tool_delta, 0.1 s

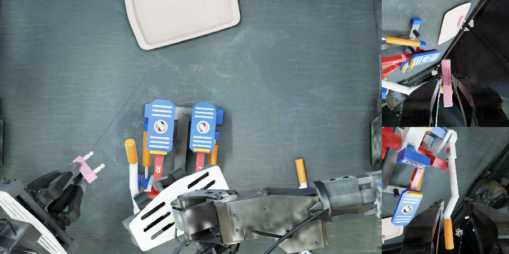R -55 658 -80, -47 88 0, -78 -41 -47, 27. L -163 656 -47, 41 57 71, -41 -58 70, 11. Camera 871, 2 100 3, 100 -2 0

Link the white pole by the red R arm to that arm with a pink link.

R504504501502500493501 L508489511488487519489
